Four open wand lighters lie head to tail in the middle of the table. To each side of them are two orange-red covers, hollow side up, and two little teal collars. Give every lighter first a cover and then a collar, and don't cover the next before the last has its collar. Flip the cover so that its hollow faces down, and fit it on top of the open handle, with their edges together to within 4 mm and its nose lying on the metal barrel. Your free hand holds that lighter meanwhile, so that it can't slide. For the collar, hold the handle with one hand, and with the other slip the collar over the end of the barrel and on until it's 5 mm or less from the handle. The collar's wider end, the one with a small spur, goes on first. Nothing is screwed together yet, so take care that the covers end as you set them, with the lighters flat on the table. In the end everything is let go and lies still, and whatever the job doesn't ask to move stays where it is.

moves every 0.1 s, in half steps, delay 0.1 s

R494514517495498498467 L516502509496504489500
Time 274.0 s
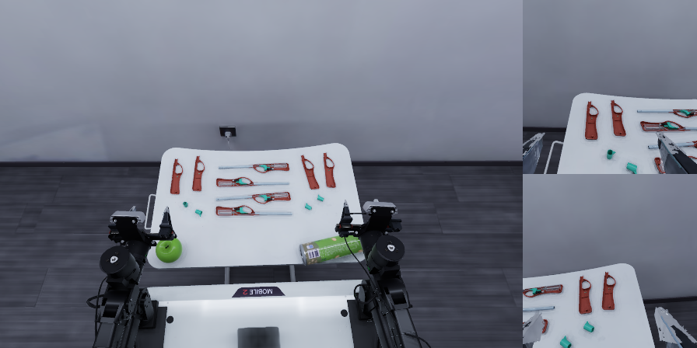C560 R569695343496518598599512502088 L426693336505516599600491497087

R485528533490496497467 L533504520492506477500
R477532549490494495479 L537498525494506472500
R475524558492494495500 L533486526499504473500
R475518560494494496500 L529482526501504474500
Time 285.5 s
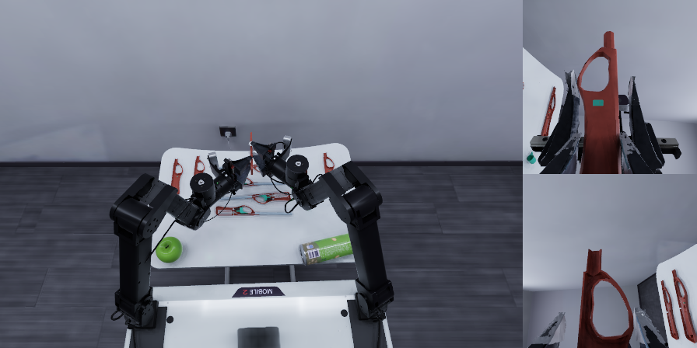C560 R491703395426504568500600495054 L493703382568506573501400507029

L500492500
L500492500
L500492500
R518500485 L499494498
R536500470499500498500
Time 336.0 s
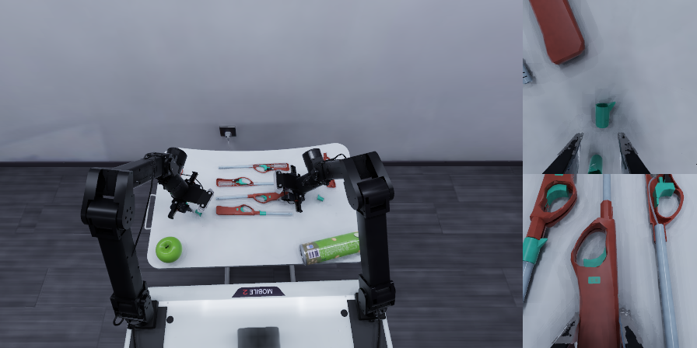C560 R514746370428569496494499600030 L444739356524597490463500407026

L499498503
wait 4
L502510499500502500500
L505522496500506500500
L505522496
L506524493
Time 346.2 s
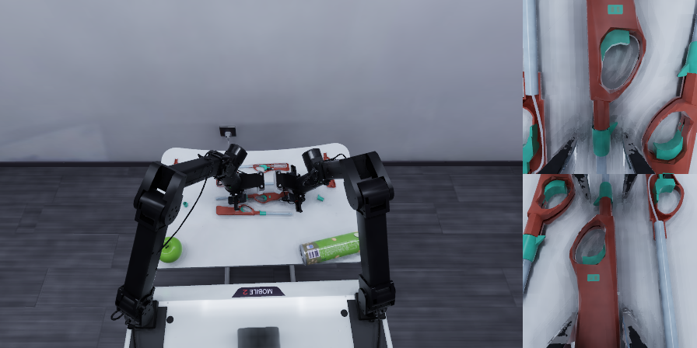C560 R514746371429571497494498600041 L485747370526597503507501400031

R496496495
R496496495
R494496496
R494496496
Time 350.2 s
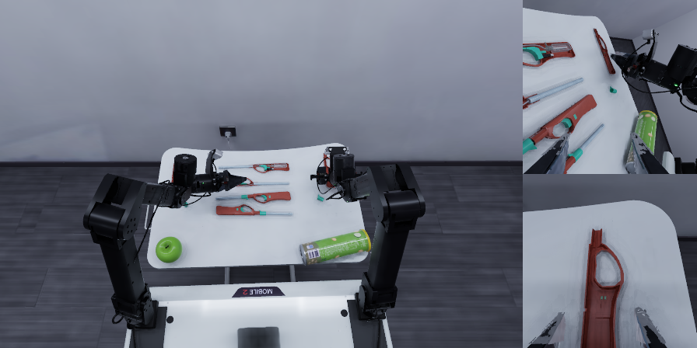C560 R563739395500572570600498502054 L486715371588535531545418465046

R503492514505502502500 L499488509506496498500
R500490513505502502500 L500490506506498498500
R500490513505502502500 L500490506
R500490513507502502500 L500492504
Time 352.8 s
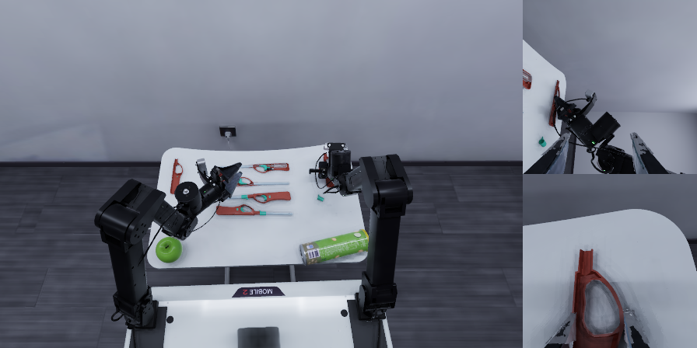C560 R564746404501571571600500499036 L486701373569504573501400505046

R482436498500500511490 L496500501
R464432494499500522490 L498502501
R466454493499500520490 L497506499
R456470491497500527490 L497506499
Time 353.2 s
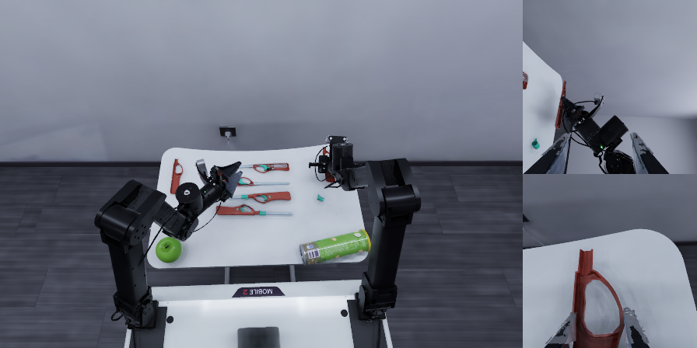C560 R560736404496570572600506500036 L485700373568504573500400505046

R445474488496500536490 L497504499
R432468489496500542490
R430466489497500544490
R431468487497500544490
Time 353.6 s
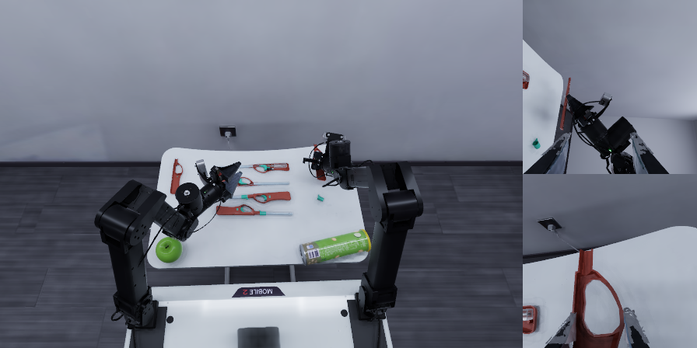C560 R551731403481568570596527500036 L485700373568504573500400506046

R429466488498500546490
R429462492498500546490
R430460494499500545490
R431460491499500545490
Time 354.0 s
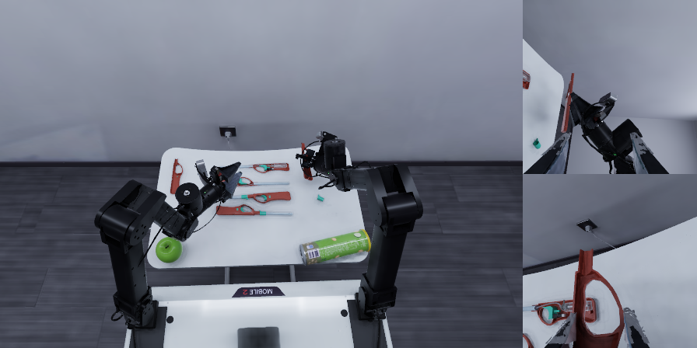C560 R538726401463563569586551499036 L485701373568505573500400506046

R429460492499500545490
R431458491499500545490
R431456493500500547490
R431458491498500546490
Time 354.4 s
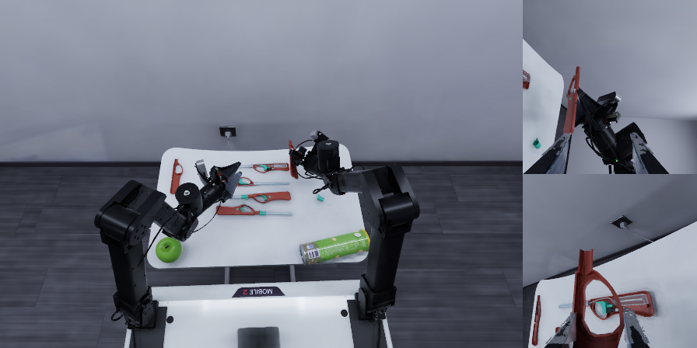C560 R526720399448551568569572498036 L485701373568505573500400506046

R431460491498500546490
R430466489498500546490
R433466491498500546490
R433462493498500546490
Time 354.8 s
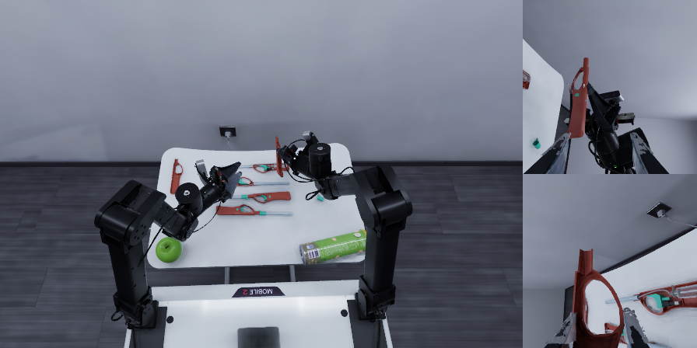C560 R513714398436537568547588497036 L485701373568505573500400506046

R433460493498500546490
R457472494500500530490
R464474496501500525490
R466474500501502525490
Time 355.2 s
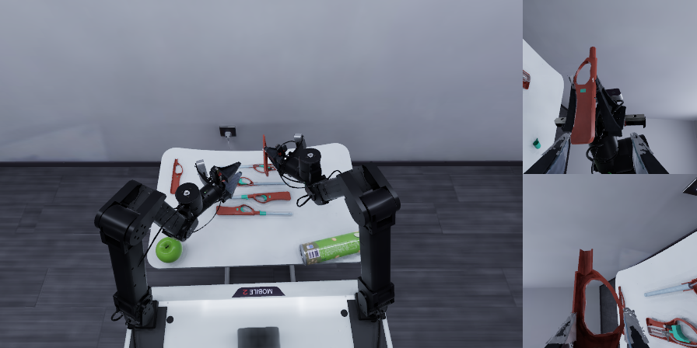C560 R503708396429521567525597496036 L485701373568505573500400506046

R461476497500502528490
R473478497499502520490
R481480501500502517490
R482482502501502515490
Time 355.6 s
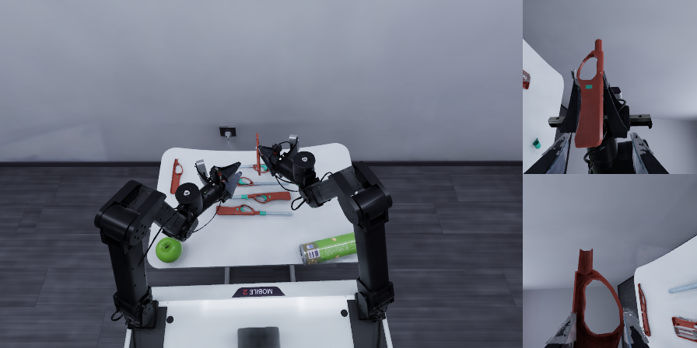C560 R497706395427514567514599495036 L485701373568505573500400506046

R480484499501500515490
R482486498500500513490
R485486499500502513490
R485488499500502513490
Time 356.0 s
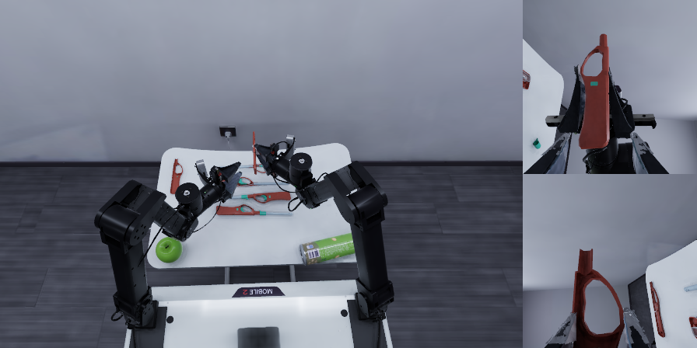C560 R494704395426508567506600494036 L485701373568505573500400506046

R485488499502502510490
R490488502501500508490
R494490502
R498494501
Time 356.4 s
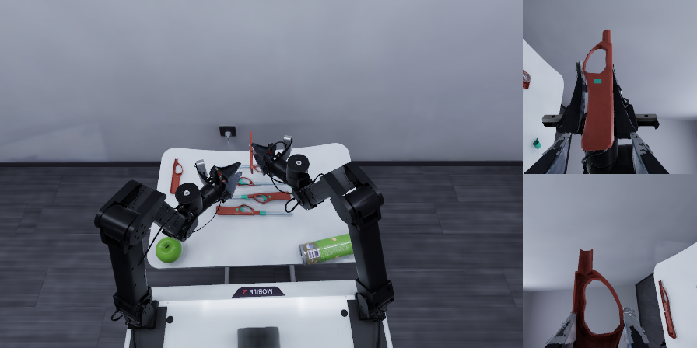C560 R492703395426505567501600494036 L485701373568505573500400506046

hold
hold
hold
hold
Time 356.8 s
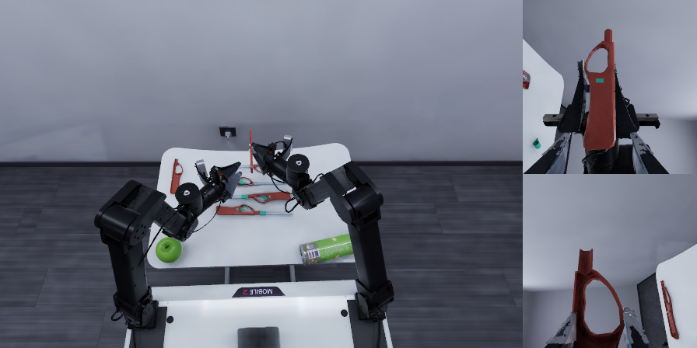C560 R492702395426504568501600495036 L485701373568505573500400506046

hold
L515502518
L531504533
L537508537499500498500
L535512532
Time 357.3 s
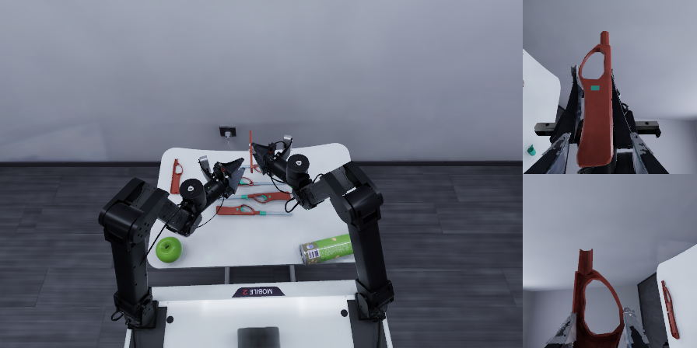C560 R492702395426504567500600495036 L488700377568503574500400505046

L524510525
L520506518
L512506509
L505504502
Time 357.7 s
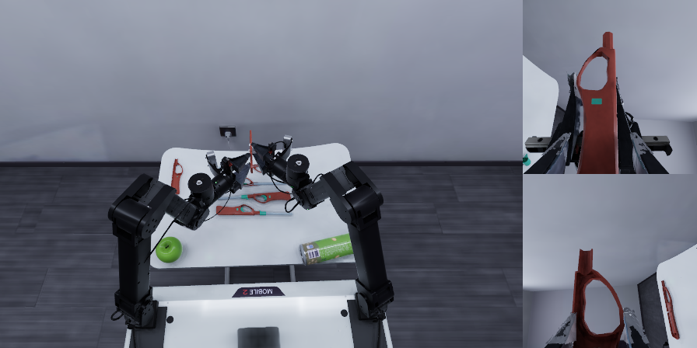C560 R492702395426504567500600495036 L493701382568503574499400505046

L503504501
L503504501
L503504501500502500470
L503502501500502500470
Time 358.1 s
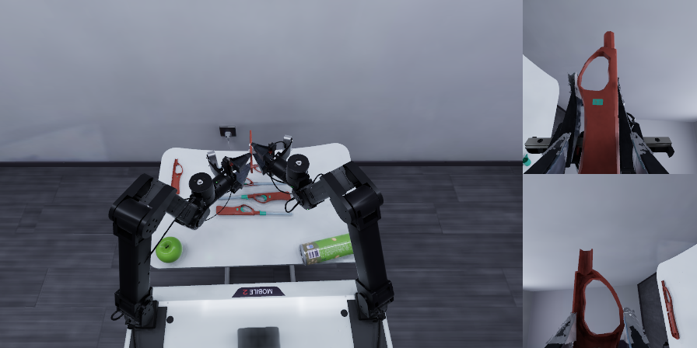C560 R492702395426504567500600495036 L493701382568504574500400506035

L502502499500502500482
L502500499500500500488
L502500499500500500488
L502500499500500500488
R500500500500500500520
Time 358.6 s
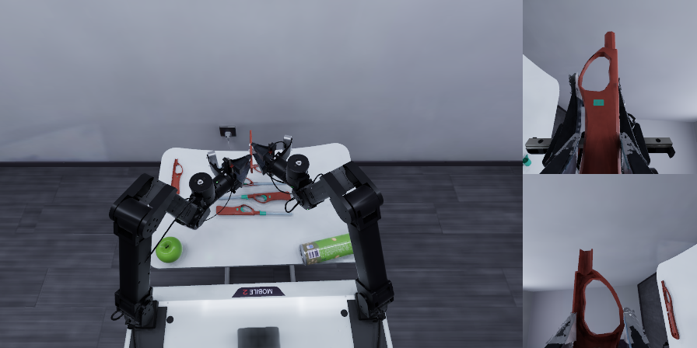C560 R492702395426504568500600495036 L493701382568504574500400506029

R500500500500500500520
R500500500500500500514
hold
hold
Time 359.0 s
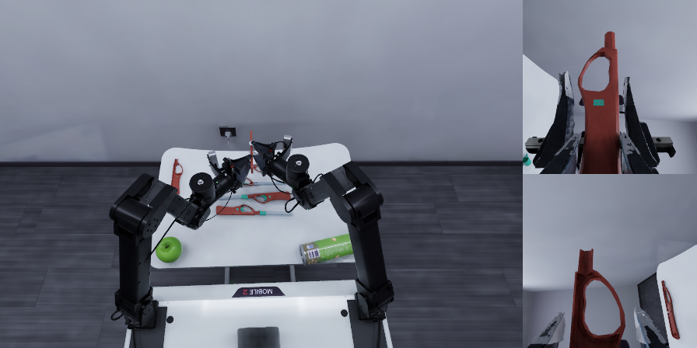C560 R492702395426504568500600495055 L493701382568504573500400506029

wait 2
R518500485
R533502469502500499500
R544504464512492491500 L494508500510508509490
R544504469522482484500 L490516502517518517490
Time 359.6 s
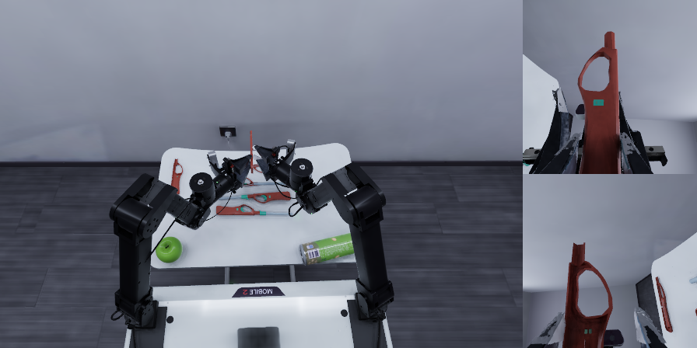C560 R495704391426505567502600494055 L493702382568504573500400505029

R532510477528476479500 L487520500526524525490
R521514488532474476500 L485518501529526526490
R511520490532472476500 L489518498531528527490
R512528491528474473500 L488520496529530528490
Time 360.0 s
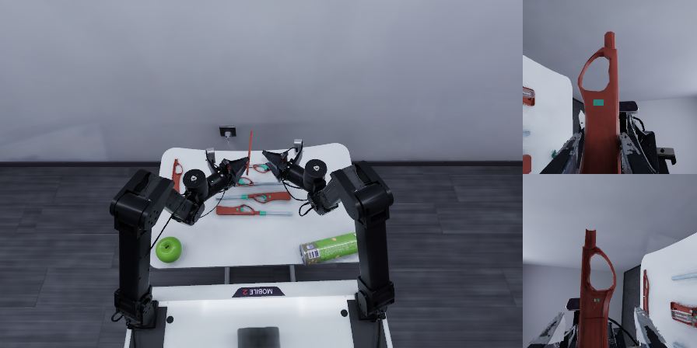C560 R501706388418504557513599511055 L490706383576505564513401492029

R512532493528474473500 L488524496527530528490
R512532493528474473500 L488526496527528528490
R512534493528472473500 L486526497527528528490
R512532491528472473500 L486528497527528528490
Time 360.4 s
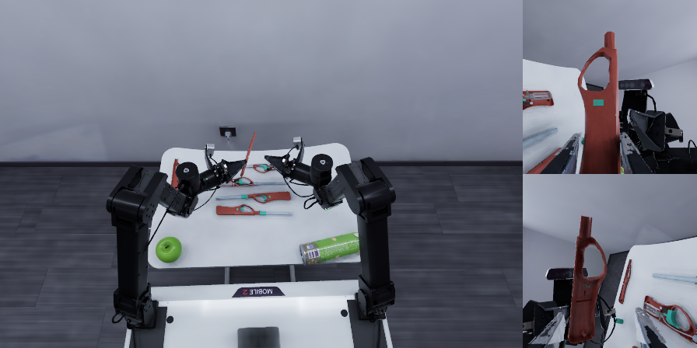C560 R504710388410509543525591534055 L487710383586509550528409470029

R514534491526472473500 L486528497527528528490
R514534491526474473500 L485530495527530528490
R516536490526474473473 L485528495527530526490
R516536490526472473473 L483530494527530526490
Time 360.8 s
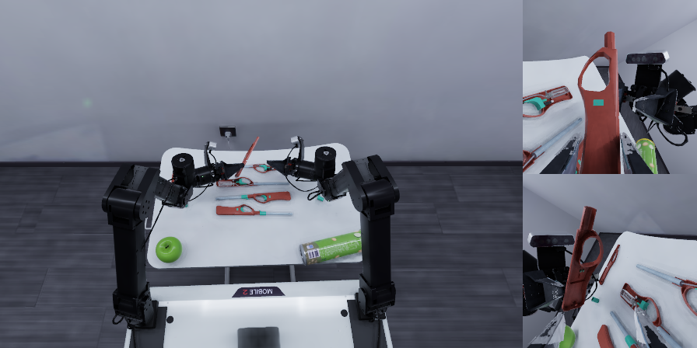C560 R506715387406517531532578553044 L484714384591517538535421450029

R516534490526472473484 L485530493527530526490
R516534490526472473500 L485530493527530526490
R514534486526472473500 L485530493527530526490
R516532486525472476500 L482530492527530526490
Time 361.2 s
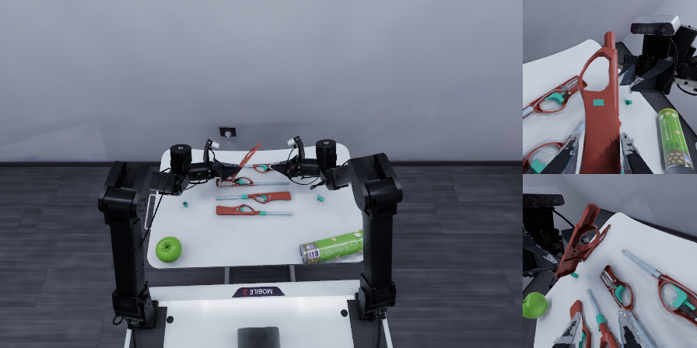C560 R508721387406529520534562571028 L482719384592528526538437432029

R516532486525470476500 L481530490527530526490
R518532485525470476500 L483530489524530525490
R517532483523470477500 L483528489524530525490
R517534483523472475500 L481528490524528525490
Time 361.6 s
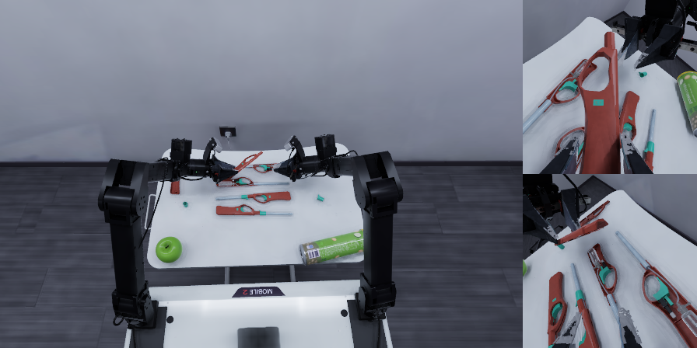C560 R511725387409540510528543586028 L479724384590540515534455417029

R520536486525474474500 L480528492526528525490
R520534486525474474500 L480528492524528525490
R520534486525472474500 L480528492524528525490
R519532487523472475500 L479526495524528525490
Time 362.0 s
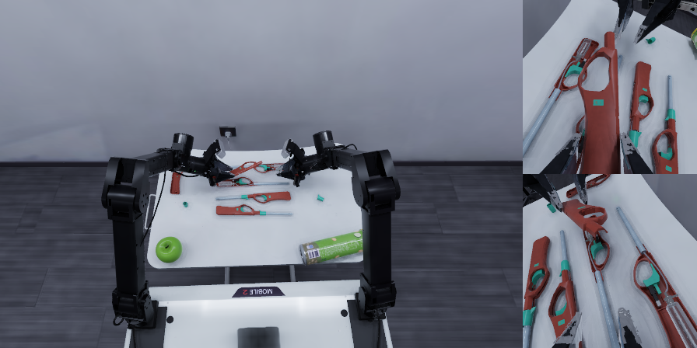C560 R513730386414551504520526595028 L476729384585551509527473408029

R512522487513482484500 L485518495514520516490
R510518486510484486500 L487514494514518514490
R509516488512484485500 L489514493514516514490
R510520488512482485500 L487514494514516514490
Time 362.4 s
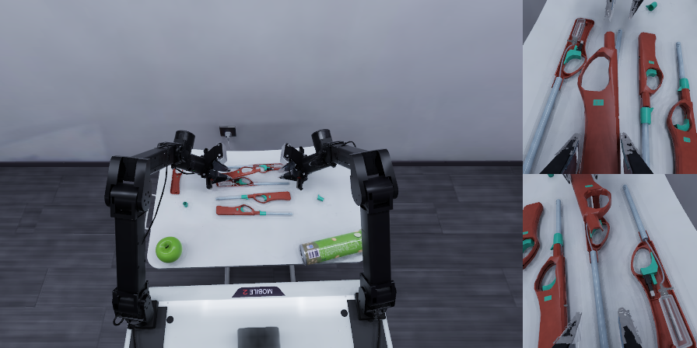C560 R516734386420561502511512599028 L473732385579561506517487402029

R509514488505488492500 L493508494507512508490
R509514488505490492500 L495508493507512508490
R509514488507488489500 L493510494508514510490
R510516488510486486500 L492512495511516513490
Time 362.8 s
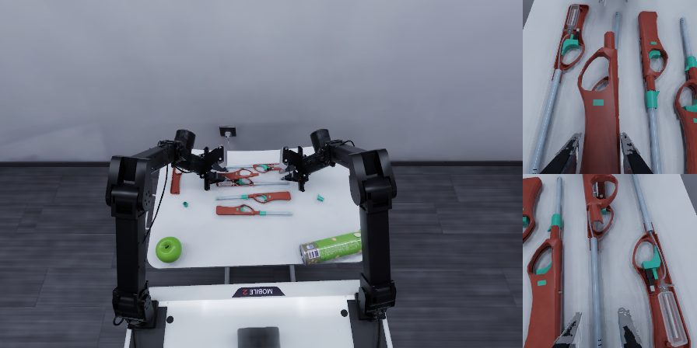C560 R517737385425567501503502600028 L471735385574567505509497400029

R509512488507488489500 L493510494508512510490
R505508490502492493500 L498504494503508503490
R502502489 L500500494
R500502489 L502498493
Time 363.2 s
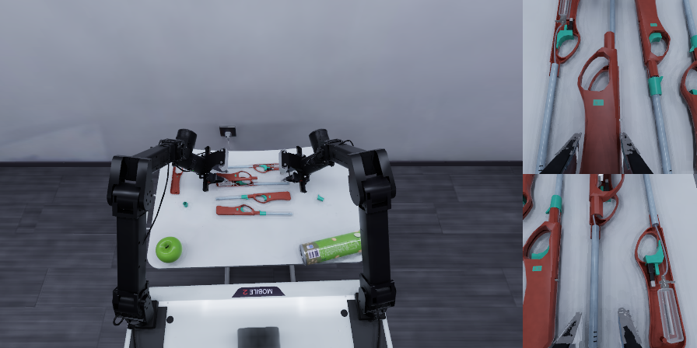C560 R518738385429570501498496600028 L470736385571571504504502400029

R502502489494500500500 L502498493
R502502489494500500500 L502498493
R501502491 L502498495
R500502494 L501498497
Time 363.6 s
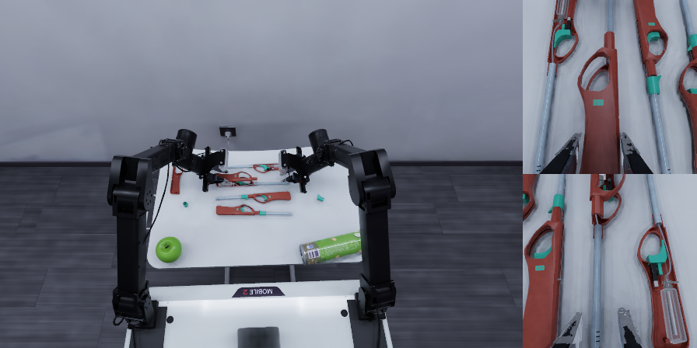C560 R518738385429571500498498600028 L470736384571571503504501400029

R500500496
hold
hold
hold
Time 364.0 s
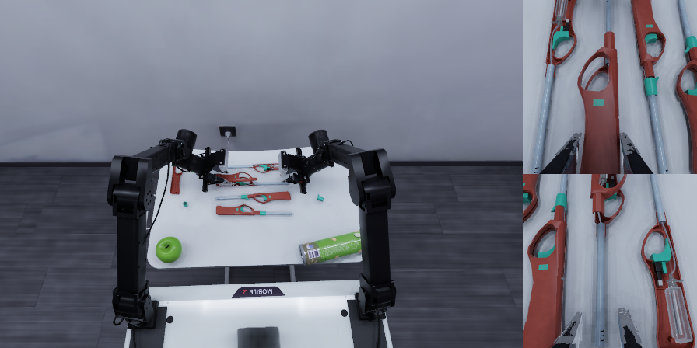C560 R518738384429571499498499600028 L470736384571570503503500400029

hold
R483514500 L500502500
R472524500 L500504500
R472524500
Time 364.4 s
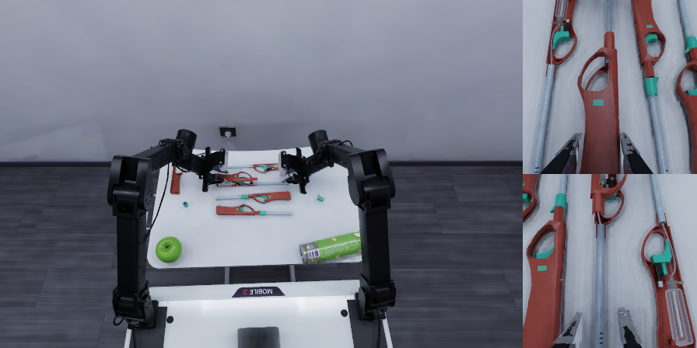C560 R517740384429570499497499600028 L470736384571570503503500400029

R477520502 L500504500
R481518505 L500504500
R482520504 L500506500
R486514503 L500504500
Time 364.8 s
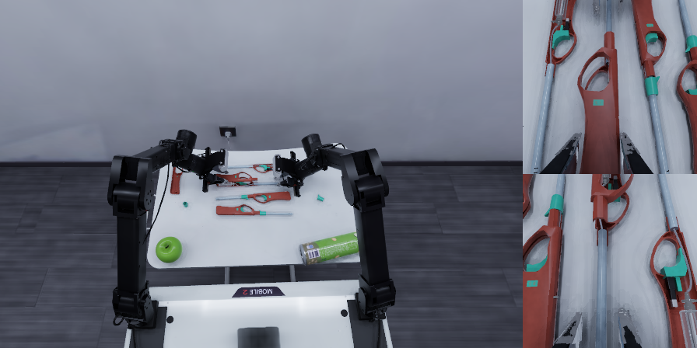C560 R513743383429570498497499600028 L470737384571570503503500400029

R491512505 L500506500
R489512506 L500506500501500502490
R491512503 L500506500
R493506505 L500508500
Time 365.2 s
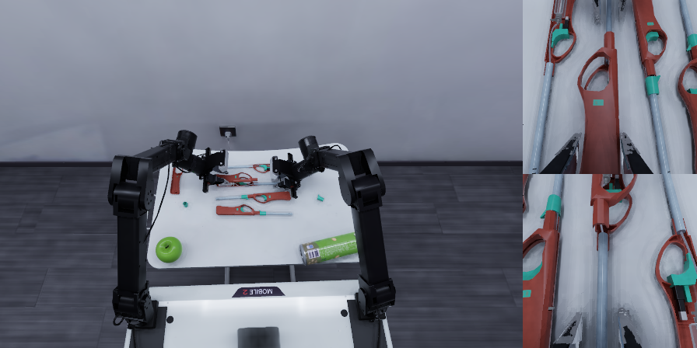C560 R511746383428570498497500600028 L470737384571570502503500400029

R498502507 L500512500
R502504506 L499514498
R502502506 L499514498
R502504506501500497478 L500510500
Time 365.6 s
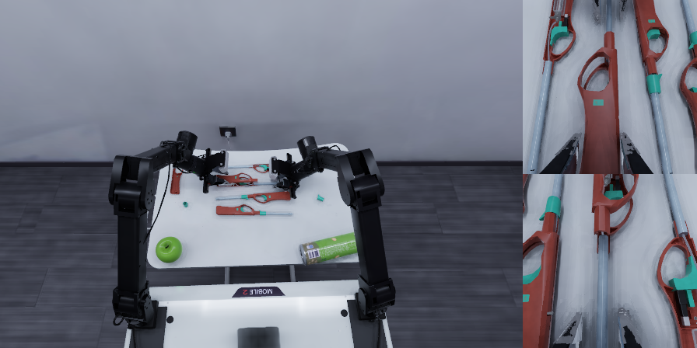C560 R510746383428570498497499600028 L470739384571570503503500400029

R500502504502500499478 L500506500
R501502502500500500489 L500504500
hold
L500504500
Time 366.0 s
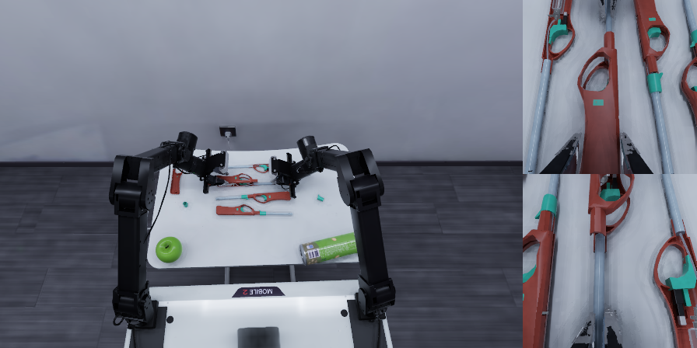C560 R510746384429570499497499600008 L470739384571570503503500400029

L500504500
L499504498
L499504498
hold
hold
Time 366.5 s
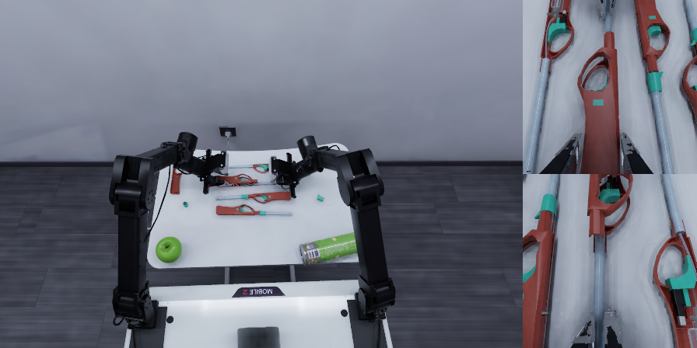C560 R510746384429570499497499600008 L470740384571570503503500400029

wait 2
L500508500499500503490
L500518500
L500516500
L499512503
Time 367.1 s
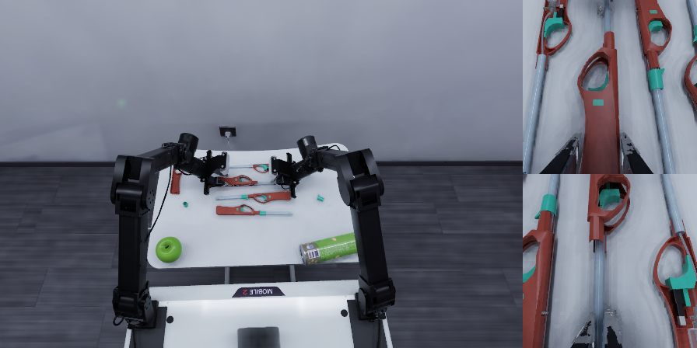C560 R510746384429570499497499600008 L470742384570571502503500400029

L499510503
L499510503
L499508503
L499504503
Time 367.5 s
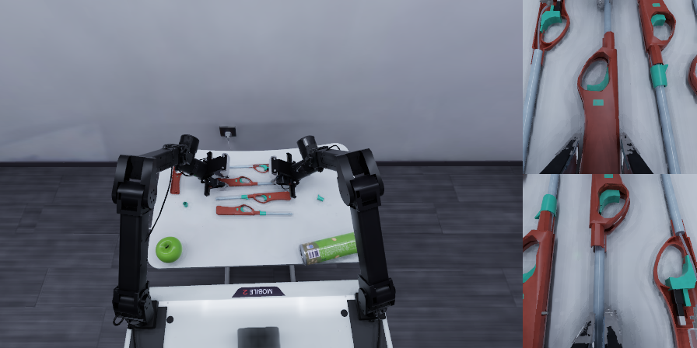C560 R510746384428570499497499600008 L470744384570571502503500400029

hold
hold
hold
L501500502500500500518
L501500502502500499518
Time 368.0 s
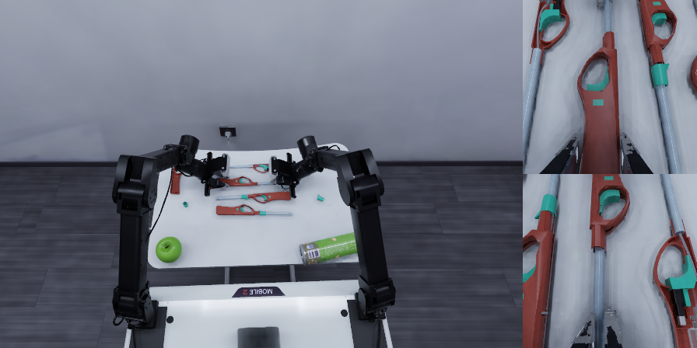C560 R510746384428570498497499600008 L470744384570571502503500400031

L498500501500500500513
hold
hold
hold
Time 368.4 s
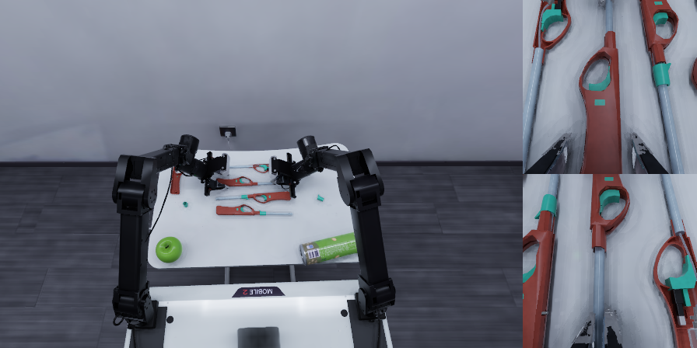C560 R510746384428570498497499600008 L470744384570571502503500400045

hold
L504506499
L506510500
L507512502
L509510501
L507504502
